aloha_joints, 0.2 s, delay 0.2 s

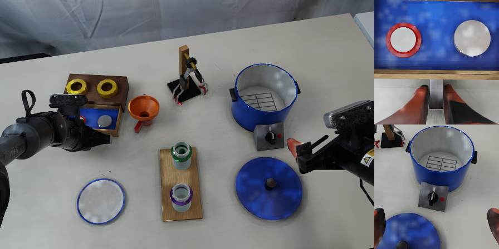R joints 4 45 -22 9 24 -10, 236 -266 196, 76 11 -65, 14 -99 -1, 99. L joints -4 120 -65 -11 18 14, 427 200 21, 39 -12 -92, -28 -96 0, 12. Camera -9 39 743, 50 -11 -86, -21 -98 0
[-0.072, 2.086, -1.127, -0.192, 0.320, 0.241, 0.12, 0.076, 0.778, -0.391, 0.162, 0.427, -0.177, 0.99]

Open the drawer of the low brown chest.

[-0.073, 2.085, -1.125, -0.190, 0.320, 0.237, 0.30, 0.076, 0.778, -0.391, 0.162, 0.427, -0.177, 1.00]
